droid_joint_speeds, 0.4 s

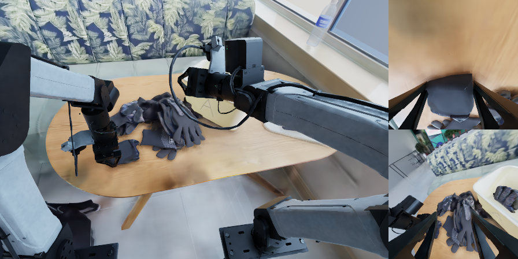R joints 17 68 46 -2 -13 17, 359 -79 239, 79 48 -39, 35 -87 -36, 64. L joints -11 105 62 -48 0 -115, 297 170 15, -2 0 -100, 97 24 -2, 81. Camera -92 5 544, 66 -16 -74, -15 -99 8

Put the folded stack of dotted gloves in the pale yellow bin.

[0.57, -0.22, -0.45, 0.55, 0.73, 0.55, 0.34, 0.00, 0.00, 0.00, 0.00, 0.00, 0.00, 0.34]
